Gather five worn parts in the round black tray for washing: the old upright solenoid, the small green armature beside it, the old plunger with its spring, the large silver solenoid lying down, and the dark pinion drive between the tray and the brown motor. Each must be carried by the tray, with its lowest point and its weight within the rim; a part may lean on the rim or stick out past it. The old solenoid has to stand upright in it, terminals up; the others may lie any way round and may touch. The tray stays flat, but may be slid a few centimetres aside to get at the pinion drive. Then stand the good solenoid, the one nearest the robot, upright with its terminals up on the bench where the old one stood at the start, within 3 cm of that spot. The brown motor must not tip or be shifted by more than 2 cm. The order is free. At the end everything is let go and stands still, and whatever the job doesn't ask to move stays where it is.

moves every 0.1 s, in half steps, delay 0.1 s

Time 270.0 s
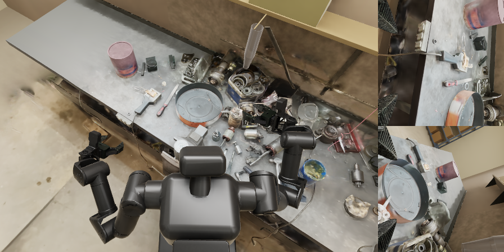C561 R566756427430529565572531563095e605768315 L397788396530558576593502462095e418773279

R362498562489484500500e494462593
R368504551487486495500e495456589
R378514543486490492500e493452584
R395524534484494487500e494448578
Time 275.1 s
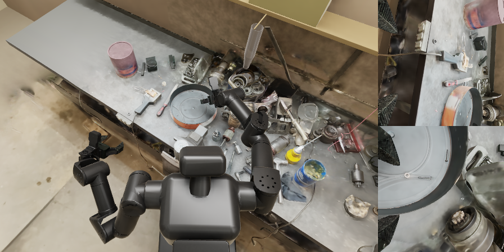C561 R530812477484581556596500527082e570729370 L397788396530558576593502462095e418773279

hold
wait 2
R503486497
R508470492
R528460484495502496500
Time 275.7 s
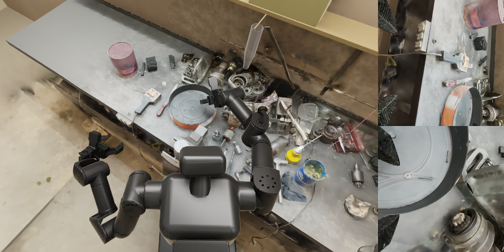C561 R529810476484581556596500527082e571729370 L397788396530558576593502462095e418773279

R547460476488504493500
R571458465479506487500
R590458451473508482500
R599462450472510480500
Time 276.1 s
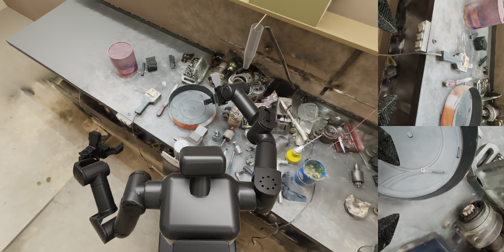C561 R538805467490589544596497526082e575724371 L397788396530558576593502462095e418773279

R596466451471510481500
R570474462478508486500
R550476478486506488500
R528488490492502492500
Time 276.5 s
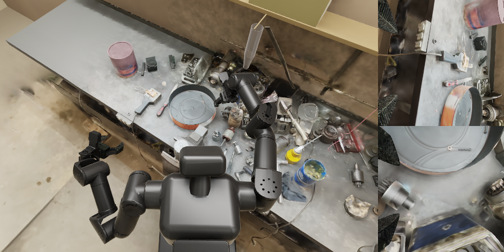C561 R553800457502596527597492522082e572715372 L397788396530558576593502462095e418773279

R513492501
R507496503
R510498502
R510498502
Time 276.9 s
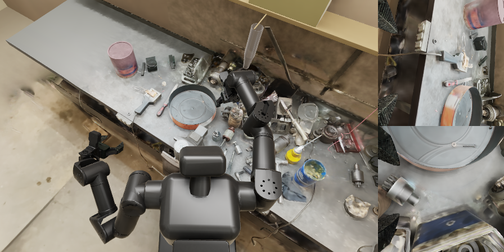C561 R555799456504597524597490523082e569713373 L397788396530558576593502462095e418773279

R507498503
R506498502
hold
hold
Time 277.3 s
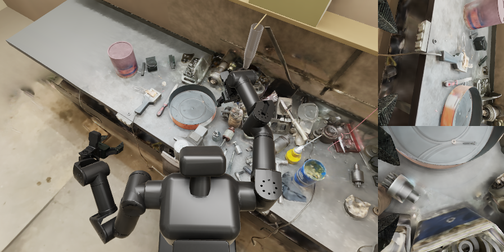C561 R556799456505597524597489522082e569713373 L397788396530558576593502462095e418773279

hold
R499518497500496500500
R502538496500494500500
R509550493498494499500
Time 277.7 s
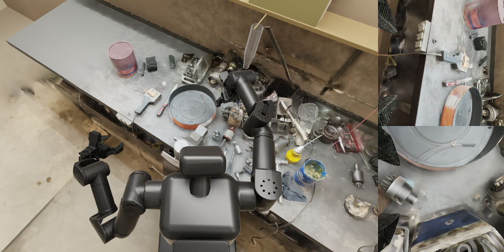C561 R555800456504597525597490524082e569713373 L397788396530558576593502462095e418773279

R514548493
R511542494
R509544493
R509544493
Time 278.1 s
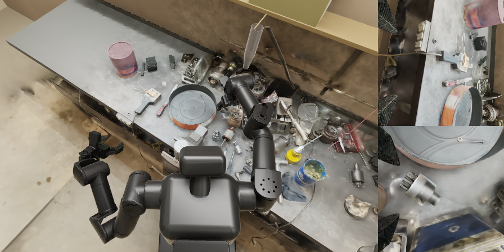C561 R556809456504597525596490526082e570718372 L397788396530558576593502462095e418773279

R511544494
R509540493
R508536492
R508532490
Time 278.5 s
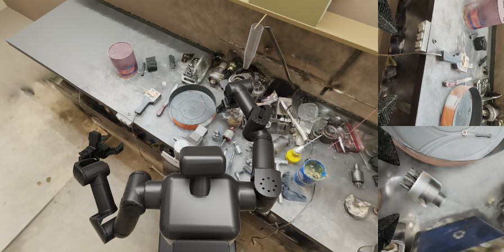C561 R557816455503597525596490526082e569721372 L397788396530558576593502462095e418773279

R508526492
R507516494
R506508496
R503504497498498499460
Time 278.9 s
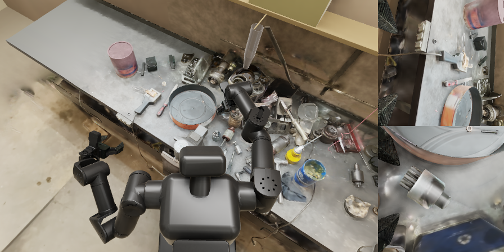C561 R558819455503597525596490526082e568723372 L397788396530558576593502462095e418773279

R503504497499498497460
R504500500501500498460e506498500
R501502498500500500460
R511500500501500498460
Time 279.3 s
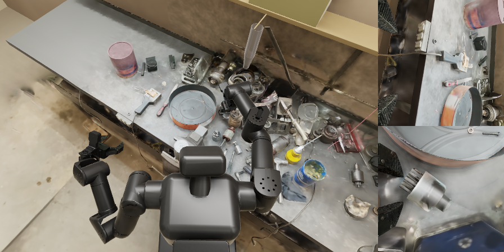C561 R558820454503597525596490527041e568723372 L397788396530558576593502462095e418773279

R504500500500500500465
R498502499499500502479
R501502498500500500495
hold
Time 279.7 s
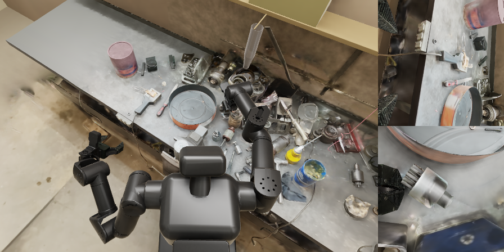C561 R559820454504597524596489526000e568723372 L397788396530558576593502462095e418773279

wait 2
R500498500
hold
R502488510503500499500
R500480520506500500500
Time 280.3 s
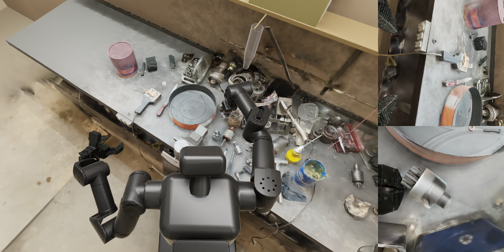C561 R559819455504597525596490527000e569722372 L397788396530558576593502462095e418773279

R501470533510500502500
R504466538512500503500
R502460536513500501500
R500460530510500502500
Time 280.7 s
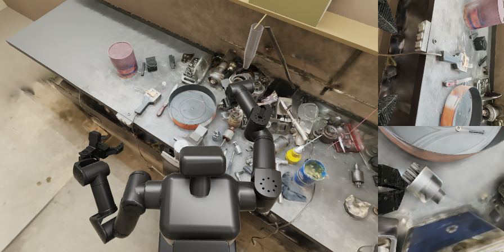C561 R559814460503595531596489526000e571720372 L397788396530558576593502462095e418773279

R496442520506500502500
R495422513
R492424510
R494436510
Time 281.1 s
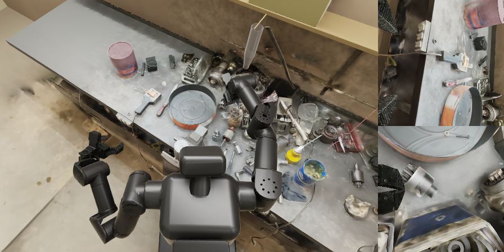C561 R559803463503594533596488525000e573716372 L397788396530558576593502462095e418773279

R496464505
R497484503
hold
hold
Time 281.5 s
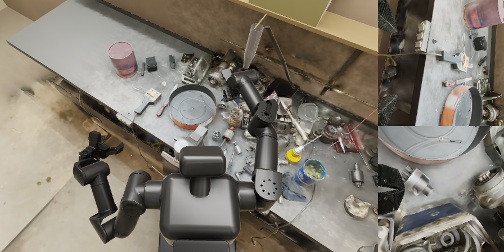C561 R558797464502594534596488525000e573713373 L397788396530558576593502462095e418773279

hold
hold
R501500503501508507540
R501500507504518512540
R506502511504534521540
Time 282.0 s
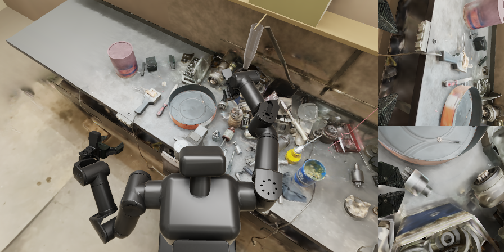C561 R558797464501594535597491521016e575714372 L397788396530558576593502462095e418773279

R505504513505544530540
R512508514505552535532
R514510514507554535521
R508512512507550535509
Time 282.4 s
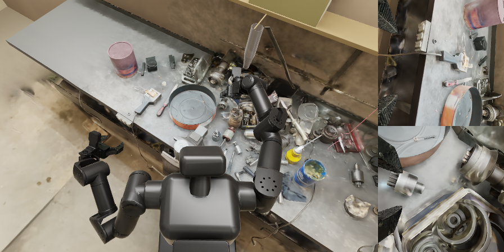C561 R559796468494591541599511489062e583721370 L397788396530558576593502462095e418773279

R510514508505546535500
R507512505503536525500
R506510502501526518500
R498506499501512509500
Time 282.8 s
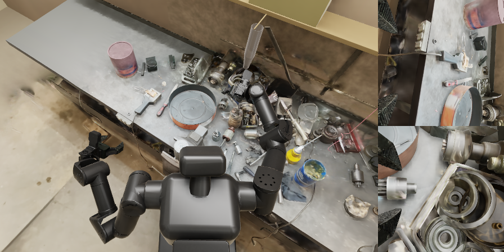C561 R560797471489588547587531461068e592732364 L397788396530558576593502462095e418773279

R501504498
hold
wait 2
R494518504
R486538507502504501500
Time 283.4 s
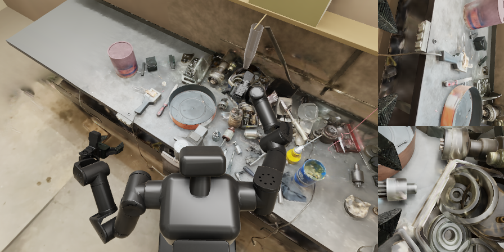C561 R560798471489587547585533459068e592734363 L397788396530558576593502462095e418773279

R479560509
R474574506
R478566506
R480548507
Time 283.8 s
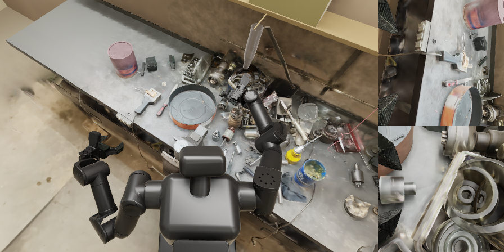C561 R557809473489587548584534457068e586736364 L397788396530558576593502462095e418773279

R486532507
R490526504
R492520503
R492516503
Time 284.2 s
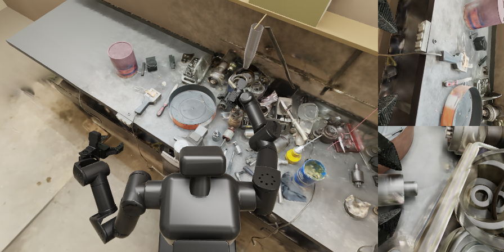C561 R555816474489587548584534457068e580735366 L397788396530558576593502462095e418773279

R495508502500500500460
R497502501500500500460
R499500502500500500460
R499500502500500500460
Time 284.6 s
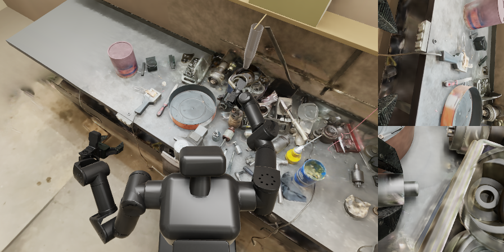C561 R554818475489587548584534457056e578735367 L397788396530558576593502462095e418773279

R498500499500500500460
R498500499500500500460
R503490499
R505480498
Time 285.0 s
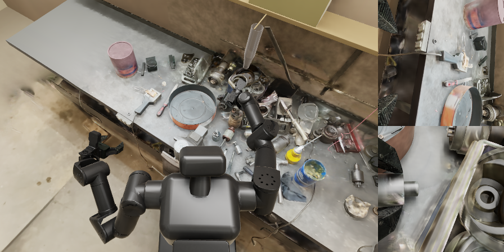C561 R554818474489587548584534457056e579735367 L397788396530558576593502462095e418773279

R512464498
R512452496
R514452497
R513456499
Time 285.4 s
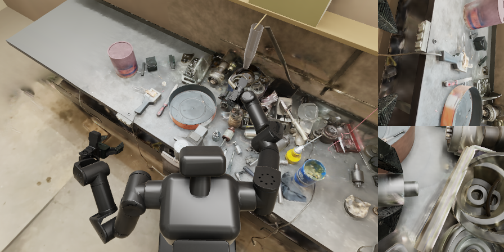C561 R556812473489588547584533457056e584736365 L397788396530558576593502462095e418773279

R508472501
R503484503
R498494504
R497494503
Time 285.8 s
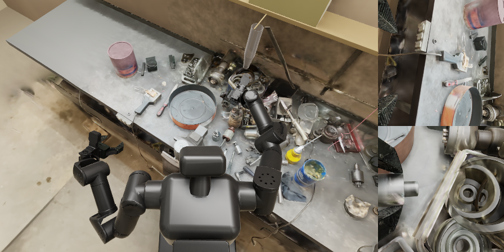C561 R558808472489587547584534457056e587736364 L397788396530558576593502462095e418773279

R498492504
R497492503
R498494504
R499496502
R501496503
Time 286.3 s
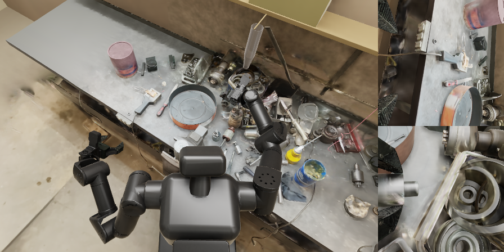C561 R557808473489587547584534457056e587736364 L397788396530558576593502462095e418773279

hold
hold
hold
hold
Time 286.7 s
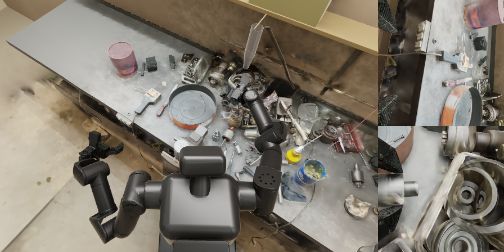C561 R557807473489587548584534457056e587735364 L397788396530558576593502462095e418773279

R500480500
R500456500
R490426504503498499490
R479412504503494499490
R448430504505486498490
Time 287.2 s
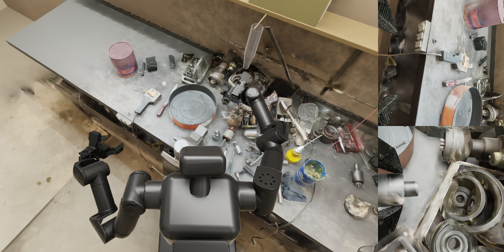C561 R556798472489588547584533457056e588734364 L397788396530558576593502462095e418773279

R429454505508482497490
R394496499509474495490
R373520497509468493490
R379546495508470492490
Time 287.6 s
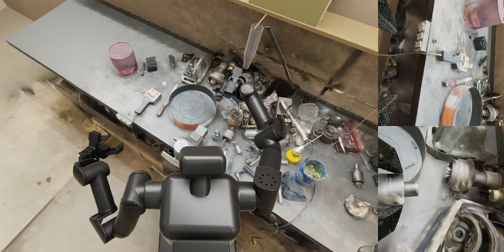C561 R541792473485585550590533472056e584732366 L397788396530558576593502462095e418773279

R395558497505474493490
R427566498502484494490
R449566498502492496490
R470560498
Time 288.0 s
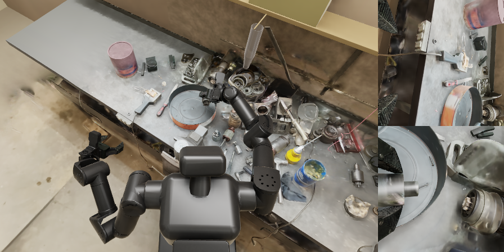C561 R523803473480584551594531487056e573732369 L397788396530558576593502462095e418773279

R480556496
R486544496
R491534496
R493526497501498498490
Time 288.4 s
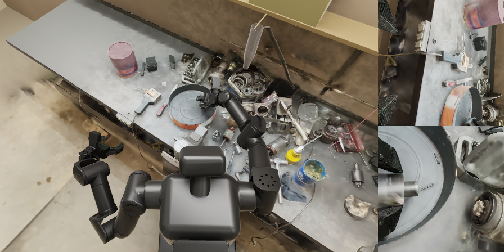C561 R520812473480584551594530488056e566733369 L397788396530558576593502462095e418773279

R494522498
R494514498502498501514
R496506498502500501514e506500500
R499504497500500500512
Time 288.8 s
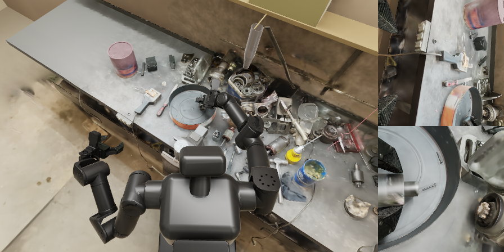C561 R518815473479583551594532488059e564733368 L397788396530558576593502462095e418773279

R510508498500498496506
R507508499
R506510496
R502508494
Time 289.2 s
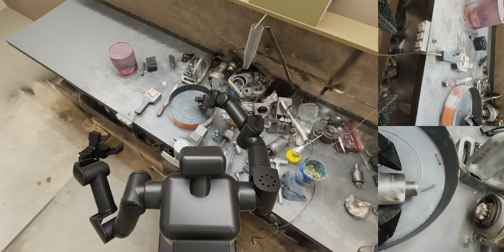C561 R519814474479583552594531489068e565733369 L397788396530558576593502462095e418773279

R500504496
hold
hold
hold
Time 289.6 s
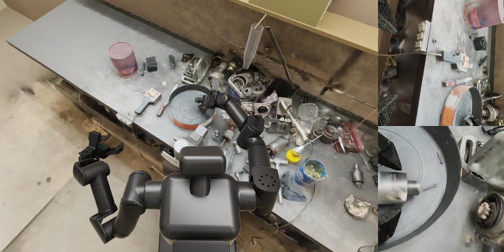C561 R519815473479583551594531489068e566733368 L397788396530558576593502462095e418773279

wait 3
R503482499
R505462498
R510432498
R513412495
R526398485501508503521
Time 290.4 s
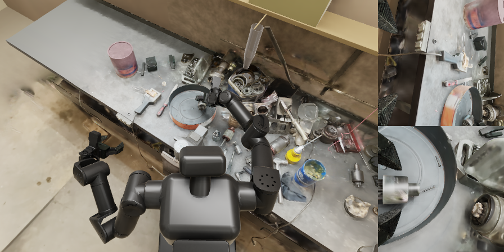C561 R520807472479584551595530489068e573733368 L397788396530558576593502462095e418773279

R537398474503514503521
R558428450501526509517
R573456429500536511508
R588488409498544514500
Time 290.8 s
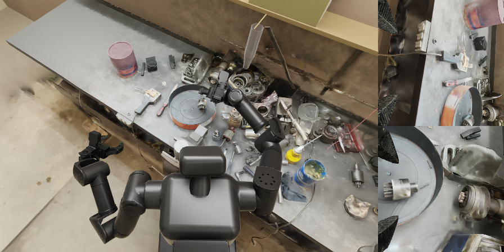C561 R529788465484583554591534475088e589737362 L397788396530558576593502462095e418773279

R591500397498548516500e599558409
R597508393496550516500e589544405
R597506393498548514500
R594504394498550514500
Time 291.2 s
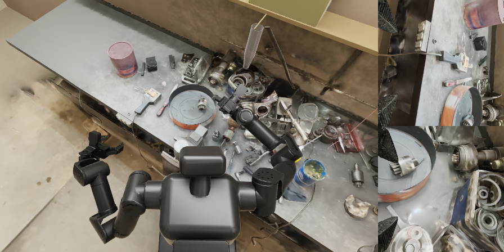C561 R547786446495582557571543445089e607747346 L397788396530558576593502462095e418773279

R595506392496550514500
R591504395498550514500e558496424
R593502396498550514500e557482431
R594502394497548512500
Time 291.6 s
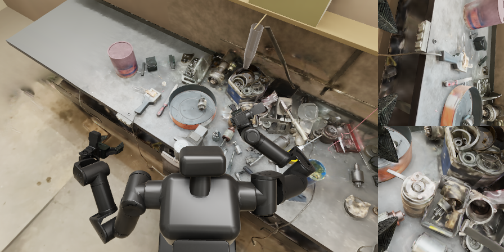C561 R567785426507582556540549423089e618749330 L397788396530558576593502462095e418773279

R591500397496550514500
R581516415497544512500e552430474
R578522437500536506500
R554554468498524504500
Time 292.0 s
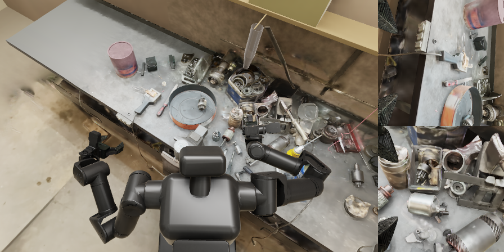C561 R584787408517584551507551414089e628741322 L397788396530558576593502462095e418773279

R534582490497514503500
R518580503497508503500
R507566509
R501534509e494506508
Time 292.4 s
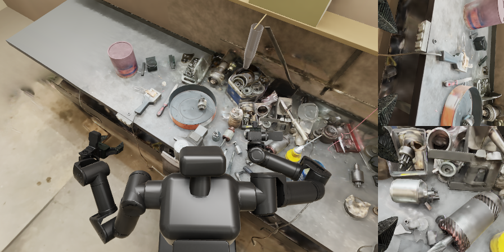C561 R591800406520585549498550414089e629742318 L397788396530558576593502462095e418773279

R499514502e498496510
R502496505
R500496504
R499496502
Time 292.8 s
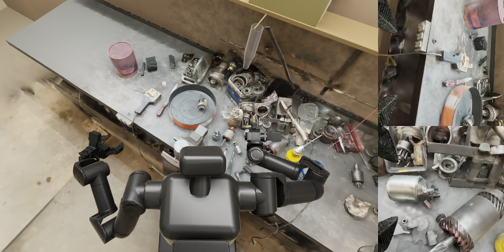C561 R591803407520585548497550413089e628743318 L397788396530558576593502462095e418773279

hold
hold
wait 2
R501522513500508500500
R502542527500514500500
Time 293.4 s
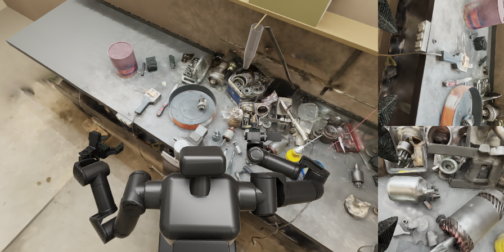C561 R591803407521585548497550414089e628744319 L397788396530558576593502462095e418773279

R498556530500510500500
R500556532
R502548522
R504538517
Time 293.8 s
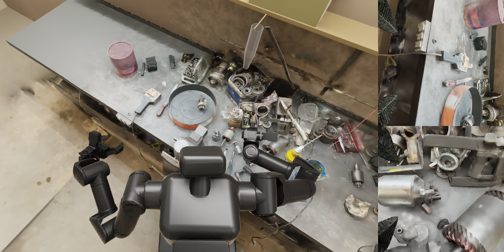C561 R592813413524584548492551414089e622750322 L397788396530558576593502462095e418773279

R502526512
R501520509
R500512504497502501460
R499506502499502502460
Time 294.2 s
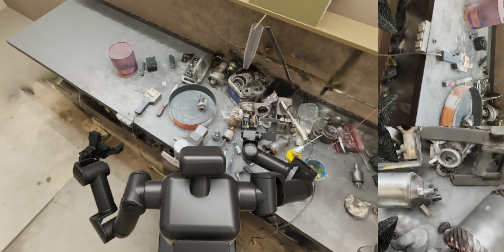C561 R592817415524585547492550414088e621752322 L397788396530558576593502462095e418773279

R499502502500502500460
R500502500500500500460
R498502499500500500460
R500502500500500500460
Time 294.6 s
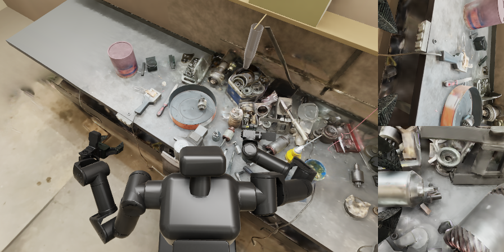C561 R592818416524585547491550414061e620752322 L397788396530558576593502462095e418773279

R500502500500500500460
R498492495
R498484488
R498468484
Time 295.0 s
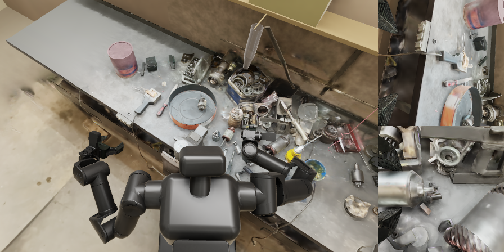C561 R592818414524585546491549413061e621752322 L397788396530558576593502462095e418773279

R502452486
R501444492
R500448494
R501464503
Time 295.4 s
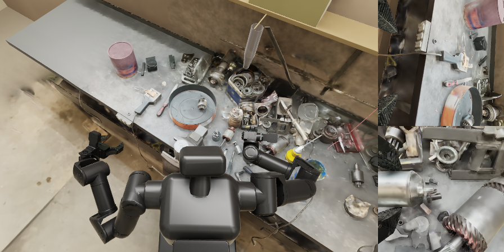C561 R591812409524586545491548413061e623749321 L397788396530558576593502462095e418773279

R502478510
R504484512
R502486512
R502486512
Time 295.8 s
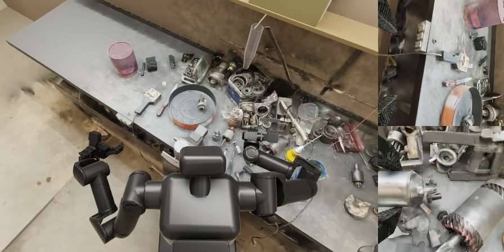C561 R591810409524586545491548413061e624748321 L397788396530558576593502462095e418773279

R501488509
R502492505
R501494503
R501498503
